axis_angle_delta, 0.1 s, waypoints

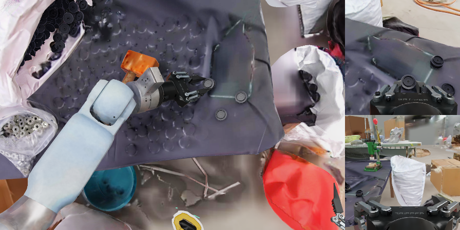R 424 -197 127, 96 16 -23, 16 -99 -3, 103. L 661 145 18, 30 -57 -77, -89 -46 0, 31. Camera 448 -3 859, 14 27 -95, 3 -96 -27

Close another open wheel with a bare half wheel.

left position: 0.2 -0.1 -0.1; rotation: -0.57 -0.15 0.81 0.5; gripper: 2.8
